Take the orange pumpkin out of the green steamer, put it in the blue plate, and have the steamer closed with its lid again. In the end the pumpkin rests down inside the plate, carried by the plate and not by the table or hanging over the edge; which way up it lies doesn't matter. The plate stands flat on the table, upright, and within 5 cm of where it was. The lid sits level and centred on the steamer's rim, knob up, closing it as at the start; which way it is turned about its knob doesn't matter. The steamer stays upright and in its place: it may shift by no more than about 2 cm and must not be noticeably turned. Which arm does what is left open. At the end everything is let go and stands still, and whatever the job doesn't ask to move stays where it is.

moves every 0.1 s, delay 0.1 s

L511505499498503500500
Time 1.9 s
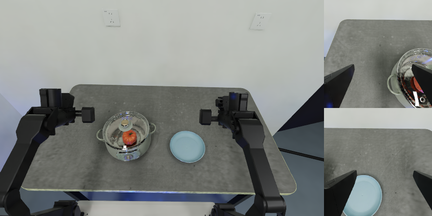C548 R566640363500564576600501500086 L416642365501566575600499500087

L523509499497507501500
L539515499495512501500
L548519498494515502500
L553522497493516502500
L553522497492516502500
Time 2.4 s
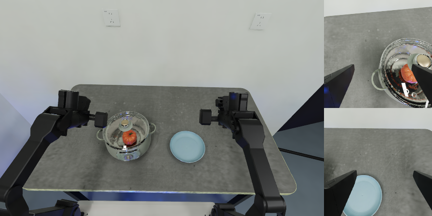C548 R566640363500564576600501500086 L435649364514572568598500479087

L547519497493514501500
L541515498495512501500
L530511499496509501500
L524508499497508501500
L512503500499504500500
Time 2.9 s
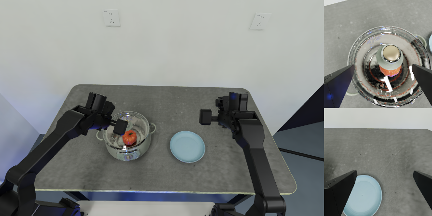C548 R566640363500564576600501500086 L454657363524579557592500461087

L504501500
hold
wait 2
L505508505
L510517511500501500500
L512525516
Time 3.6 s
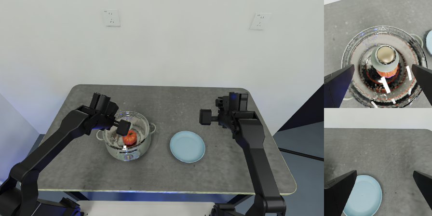C548 R566640363500564576600501500086 L457660365526579556591499459087

L513526517500502500500
L509522515500501500478
L507517512500501500478
L505511508500501500491
L504510506499501500508
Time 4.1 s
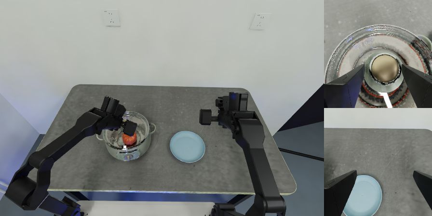C548 R566640363500564576600501500086 L461670371526579556591500458061

L502505503500500500460
L500502501500500500460
L501501500500500500460
L500501500500500500460
L500501500499500500460
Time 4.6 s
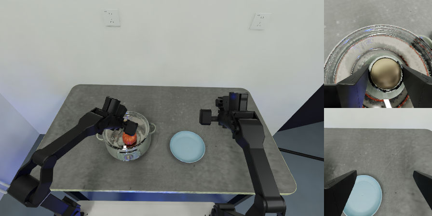C548 R566640363500564576600501500086 L461671372527579556590499457041

L500502500499500500460
hold
hold
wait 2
R488503500499497500500 L500498500
R477507500498495499500 L500495500
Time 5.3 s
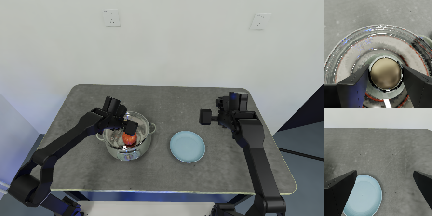C548 R565640363499565576600501500086 L461671372527579555591499457041

R459512500497491498500 L501490501
R449515499496488498500 L501486501
R441517499495486498500 L499478501
R440517499495487498500 L498470501
R438517500495487498500 L482470502502495500490
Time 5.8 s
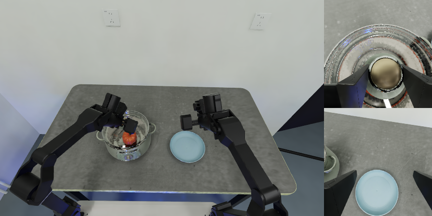C548 R542647363488570570598498519086 L461667372526580554591499458041

R439516500495486498500 L465474502502490500490
R439516500495486497500 L449484503502486499490
R439516499495486497500 L441491503502484499490
R439517499495486498500 L438496502501483500490
R439517500495486498500 L439496502501482500490
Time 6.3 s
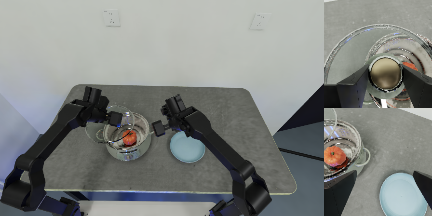C548 R508657363474577558589496545086 L436660373513580559598500480041

R439519499495486498500 L439495502501483500490
R440519499496486498500 L439496503502483500490
R445525499495486498500 L440495502502483500490
R449528499495486498500 L441495502502483500490
R461527499496489498500 L450495502502486500490
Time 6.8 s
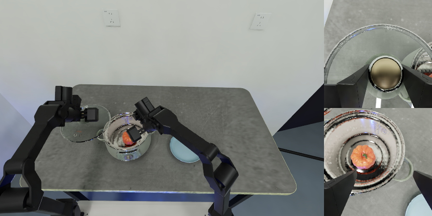C548 R482668362465582545577498563086 L409660374496580560600500507041

R471524499497492498500 L459496502501489500490
R481517500498494499500 L471495502501493500490
R486514500498495500500 L478495502502494500490
R493507500 L489495501502497500490
R497501500 L497496501
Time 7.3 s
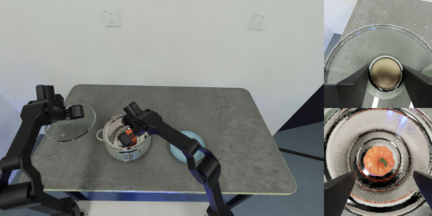C548 R470679362462585536569500573086 L392660375487580558597499523041

L500495501
L500495501
L500495501
L499496501
L500496501
L500497501
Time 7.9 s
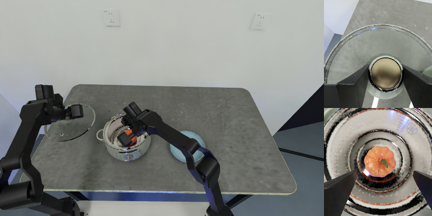C548 R470678362462585536569500573086 L392659375487580559597499523041

L500498500
hold
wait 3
R494510502498500497500
R488519505497500495500
R486527507495499494500
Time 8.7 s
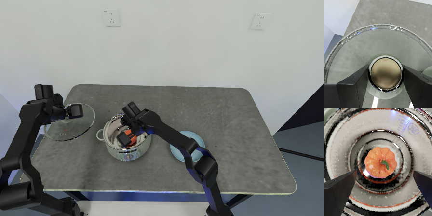C548 R468681363465587534568499573086 L392659375487579559597499523041

R487530508494499494500
R491526507495500494500
R493521506496500495500
R495513504498500497500
R497511504498500498500
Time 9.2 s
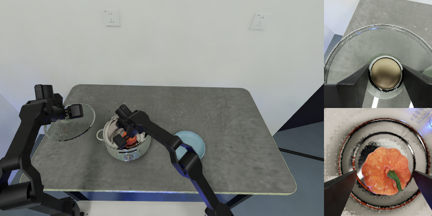C548 R464692366472592527568499574086 L392659375487579559597499523041

R498506502499500499460
R500502501500500500460
R501500501500500500460
R500501500500500500460
R500500500500500500460
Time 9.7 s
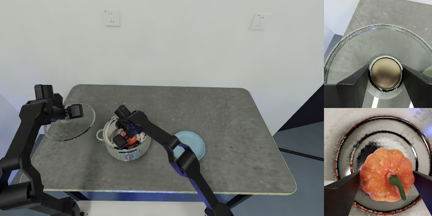C548 R463694366473593526568499574071 L392659375487579559597499523041

R500501500500500500460
hold
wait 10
R501493500501500501490
R501484500502500502490
R502470500504500505490
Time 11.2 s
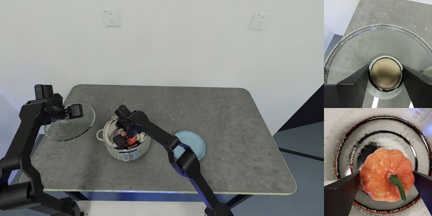C548 R463693366472592527568499574071 L392659375487579559597499523041

R502458501506500507490
R507449501509500509490
R510444500510499511490
R529457500506504507490
R546474499501508502490
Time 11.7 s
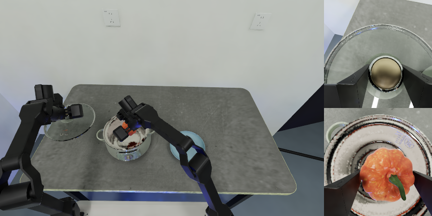C548 R468669366459583538568500573071 L392659375487579559597499523041

R557490498497510499490 L512500500500503501490
R559497498497509498490 L524500499500506501490
R559499498497509498490 L542501499500512500490
R560499499497509498490 L552501498500515499490
R559501498497509498490 L560500498500517500490
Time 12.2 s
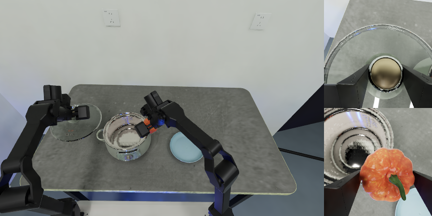C548 R495666366468586540579501561071 L403659374493579561599500512041

R559502498497509498490 L562501498499517500490
R558508497497510498490 L562501497499517500490
R558512498497510498490 L561500497500517500490
R554522498497511498490 L561500498500517500490
R550529498497512498490 L561501498500517500490
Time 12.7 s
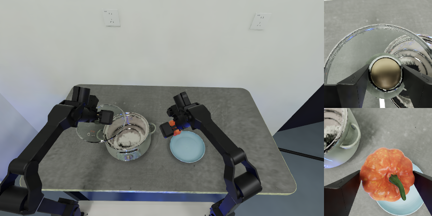C548 R528671364480589540589500545071 L438659373514579559598499478041

R541538499496512498490 L557502498500516500490
R533544499496512498490 L554503498500515500490
R521540500497509498490 L538510499500510500490
R513534500498508498490 L525516499499507500490
R506525500499505499490 L511518500499503500490
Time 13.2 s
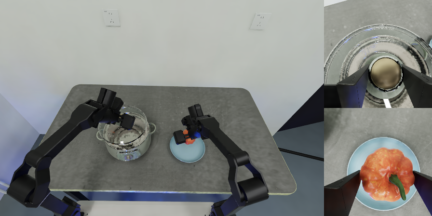C548 R542690363489592537596500528071 L460662372526579555591499458041

R503520500499504500490 L506516500
R501509501 L501509500
R501503501 L500503499
hold
hold
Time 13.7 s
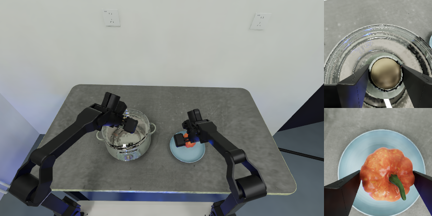C548 R543695362491593537597499525071 L462666372527579555590499457041

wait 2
R499508501 L500506501
R499517500 L501512501
R499520500 L500514501
R499518501 L500511500
R498514501 L500508500
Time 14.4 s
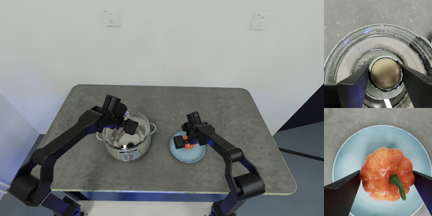C548 R543701363491593537597499525071 L462670372527579555590499457041

R499511500 L500507500
R500508500 L500504499
R500507500 L500503499
R500504500 L500503500
L500502500
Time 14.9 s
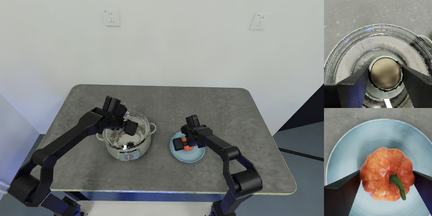C548 R543706363491593537597500525071 L461671372527579555590499457041

L500502500
L500503500
L500502499
L500502499
hold
R500499500501499500516 L500501500500500500540
R500500500500499500516 L500501500500500500540
R500499500500500500515 L500501499500500501540
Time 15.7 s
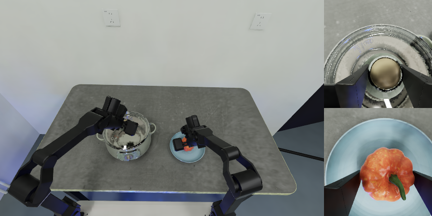C548 R543706362491592537597499525087 L462671372527579555590499457064

L500499500500500500522
R501493498 L498494497
R501486496 L497491494
R502474492 L495485489
R503466489 L493480486
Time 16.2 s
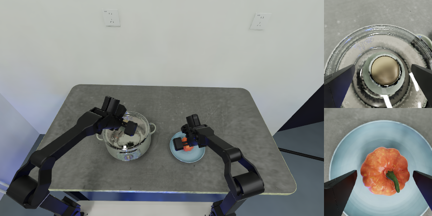C548 R543701361491592537597499525085 L460668370527579555591499458085

R503460487 L491473481
R503457487 L490470477
R504464488 L491474480
R503470490 L492480484
R501484495 L496489492
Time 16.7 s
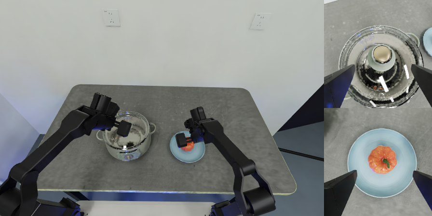C548 R544682355491592537597499525085 L456656361527579555591499458085

R500495498 L499495497
hold
hold
hold
hold
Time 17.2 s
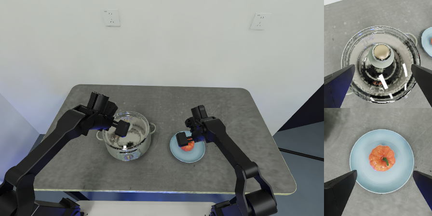C548 R544681355491592537597499525085 L456654360527579555591499457085

hold
hold
hold
hold
hold
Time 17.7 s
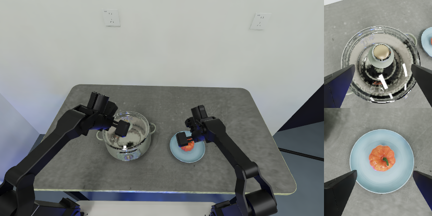C548 R544681355491592537597499525085 L456654360527579555590499457085

hold
hold
hold
hold
hold
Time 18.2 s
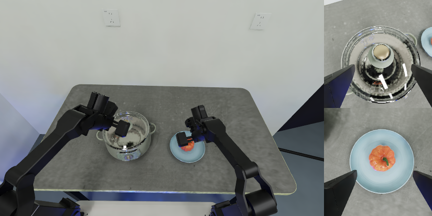C548 R544681355491592537597499525085 L456654360527579555590499457085

done
